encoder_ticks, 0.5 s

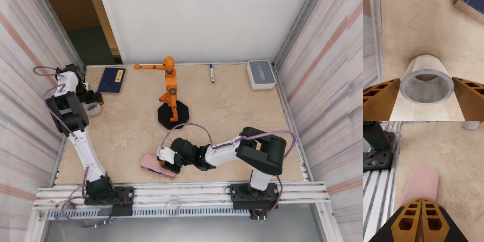R joints 67 99 37 21 -12 -10, 127 83 49, 10 76 -64, 99 -13 0, 0. L joints 20 137 118 -70 0 0, 439 461 40, 1 0 -100, 33 -95 0, 93. Camera -171 4 939, 50 -1 -87, -2 -100 0
2809,3174,2468,2291,1916,1933,0,2273,3604,3389,1249,2047,2053,93

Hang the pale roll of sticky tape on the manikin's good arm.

2830,3202,2454,2332,1945,1956,0,2273,3604,3389,1249,2047,2053,93
